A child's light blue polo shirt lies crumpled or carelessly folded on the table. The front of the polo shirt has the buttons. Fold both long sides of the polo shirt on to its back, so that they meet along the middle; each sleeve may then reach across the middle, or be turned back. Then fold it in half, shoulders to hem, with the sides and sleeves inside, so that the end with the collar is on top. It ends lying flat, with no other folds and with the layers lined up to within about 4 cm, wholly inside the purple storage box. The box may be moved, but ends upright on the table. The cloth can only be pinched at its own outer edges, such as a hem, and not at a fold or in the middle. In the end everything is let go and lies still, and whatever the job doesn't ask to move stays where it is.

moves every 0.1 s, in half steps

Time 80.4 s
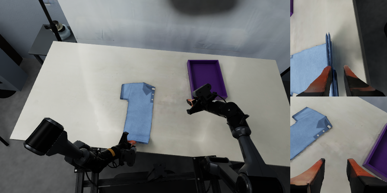C563 R557688344459570558583501556037 L490725298560568542486560422020

L506496499
L503498497
hold
hold
hold
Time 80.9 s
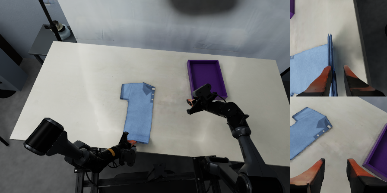C563 R557688344459570558583501556037 L490725298561568542487561422020

hold
hold
hold
hold
hold
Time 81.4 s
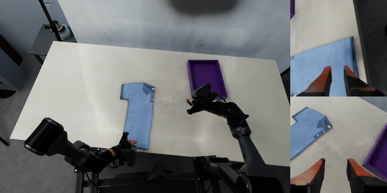C563 R557688344459570558583501556037 L490725298561567542487561422020

hold
hold
hold
hold
hold
hold
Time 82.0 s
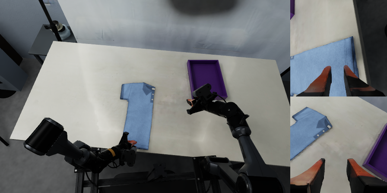C563 R557688344459570558583501556037 L490725298561567542487561422020

L508488525502504500516
L515474552505508497516
L517472551505508495509
L522470542501512494500
L523470538496514493500
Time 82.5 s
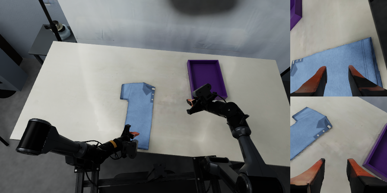C563 R557688344459570558583501556037 L493721306563565542486563423035

L515468548493510495500
L502470557490506500500
R478500513489502506500 L492470565482490502500
R457500526478502511500 L484470569474476502500
R438504536466502514500 L490464559468468495500
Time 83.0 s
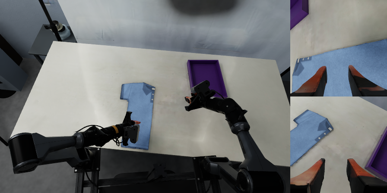C563 R553687348458572555583507555037 L494714319563568537490554417035

R432512533462502512500 L500460547467466489500
R426522528459504509500 L506458538466466485500
R424526527458506505500 L507456533466466483500
R421532523459508501500 L503456534464464483500
R421536521461510498500 L497458533466466485500
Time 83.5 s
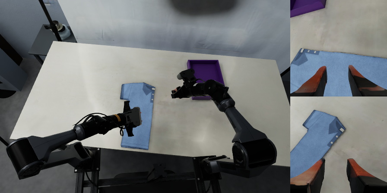C563 R539689355455580539584524548037 L496706327562570536513536408035

R443530512471506498500 L495472524475474489500
R444532508472508496500 L485478524476474493500
R436536508472508494500 L477478527474472495500
R442532507476510493500 L477480526479474496500
R440538505476510491500 L467484528479472498500
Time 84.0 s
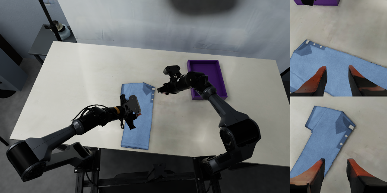C563 R526695359458587526588531536037 L494700333559572536532520407035

R435542504477512489500 L457488530480470500500
R443540502479512490500 L457488528482472500500
R440544497481512488500 L453488529482470502500
R436546496481514486500 L447486528482468502500
R446542495483512487500 L452486525484470501500
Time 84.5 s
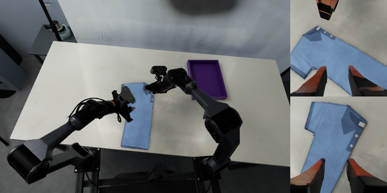C563 R513702361465592518592530524037 L486697339552577538549509413035

R443546492485514487500 L448486524484468503500
R440550489486514485500 L444484523484466503500
R449544491489514486500 L445486520486468503500
R446548485488516484500 L441486519488468503500
R441550482490516484500 L438484518488466503500
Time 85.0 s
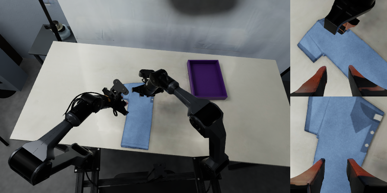C563 R499712360474596513596524511037 L475695344540582540568502427035

R451546484493516485500 L444484516490468502500
R451548480495516485500 L442482515490466502500
R446552477497518484500 L435482512490464502500
R453546480497516484500 L441482509490468502500
R454550475499518484500 L438482507490466502500
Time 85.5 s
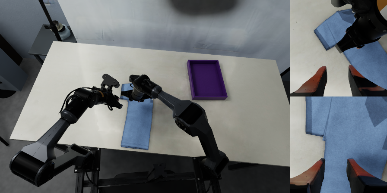C563 R487721356484598512599517498037 L464692347529586542582500443035

R450552470499518484500 L434480506491464504500
R459548472501516485500 L440482505493468504500
R480532482500510490500 L437482503495466503500
R495516489500504492500 L439482501495466503500
R503504497 L442482498494468501500
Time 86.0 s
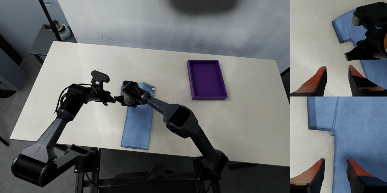C563 R480728353489599513599512490037 L454690349519589542592499461035

R506502501 L458486497496478501500
R508504498 L464486496498480500500
R507504496 L468486495498482502500
R505504497 L469486497498482502500
R503504497 L471488496498484502500
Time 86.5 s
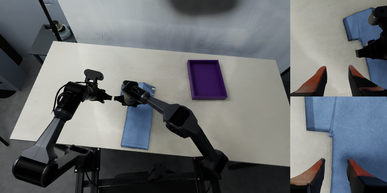C563 R481728353491599514599510490037 L447687349512590542597500474035

L472490496498486500500
L472490496498486500500
L474490495498486500500
L476490495498486500500
L483492496500490500500
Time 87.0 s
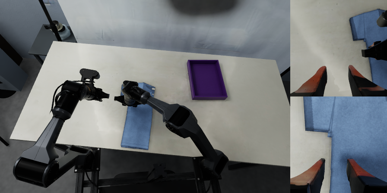C563 R481728353492599514599510490037 L443686349508591541598500481035

L487494497500494500500
L491496496
L491496496
L491496496
L493496495
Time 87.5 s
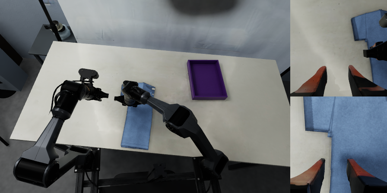C563 R481728353492599514599510490037 L443686349508591542598500482035

L495496497
L497498497
hold
hold
hold
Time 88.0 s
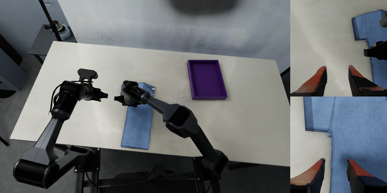C563 R481728353492599514599510490037 L442686348507591542599500483035

hold
R491514498500500500488
R487526497500500500488
R483532498500500500494
R488524501
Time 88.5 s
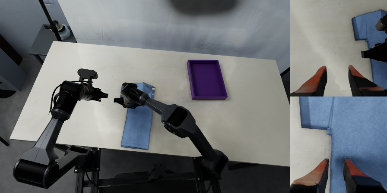C563 R480732352494599512599507490025 L442686348507591542599500483035

R489518505
R489514506
R492514508
R493516508
R495518505
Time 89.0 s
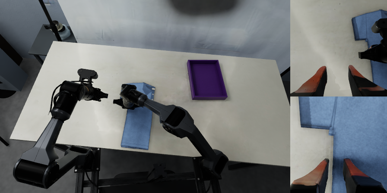C563 R479735352493599513599508491025 L442686348507591542599500483035

R497522503
R498520502
R500518500
R500518500
R502518500
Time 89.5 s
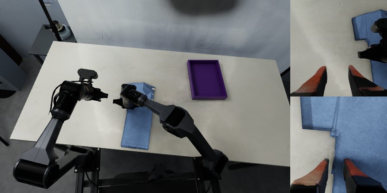C563 R478736352492599514599509491025 L442686348507591542599500483035

R502518500
R502518498
R502516498
R503516497
R503516497
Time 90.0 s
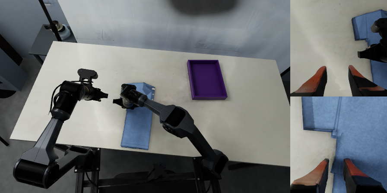C563 R478736353491599515599510491025 L442686348507591542599500483035

R503514497
R503514495
R505516495
R505514497
R505514497
R505514495
R505514495
R505514495
R505514495
R505500495
R505484495
R505486497
